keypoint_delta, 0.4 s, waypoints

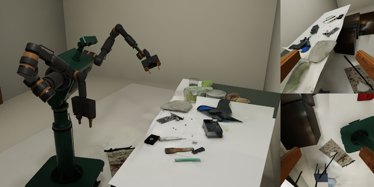R -310 701 1425, 0 100 1, -85 0 52, 72. L 112 594 2166, 23 36 -90, -91 40 -6, 72. Base. Head -14 62. Camera 820, 0 34 94, 100 0 0

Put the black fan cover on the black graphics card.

R500500500500500500500500500 L500500500500500500500500500 B520497504 E500499
